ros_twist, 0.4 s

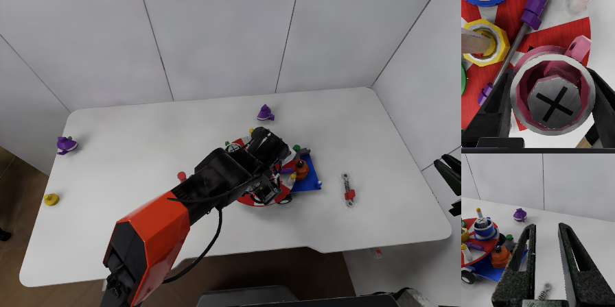R 251 -367 290, 93 36 0, 36 -93 0, 18. L 304 -47 134, 27 -42 -87, -84 -54 0, 57. Camera 73 61 688, 51 -5 -86, -9 -100 0

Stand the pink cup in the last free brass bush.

right_twist: {linear: {x: 0.000, y: 0.000, z: 0.000}, angular: {x: 0.00, y: 0.00, z: 0.00}}
right_gripper: {position: 0.018}
left_twist: {linear: {x: 0.001, y: -0.003, z: -0.012}, angular: {x: 0.01, y: -0.02, z: 0.01}}
left_gripper: {position: 0.042}
